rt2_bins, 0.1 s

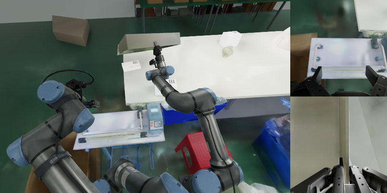R 991 -133 415, 68 22 70, -65 -27 71, 9. L 369 317 374, 47 0 -88, 2 -100 1, 87. Camera -96 35 940, 67 -4 -74, -8 -100 -2

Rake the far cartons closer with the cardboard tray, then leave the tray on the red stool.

0 138 130 112 125 142 129 255 128 128 128 128 128 128 1
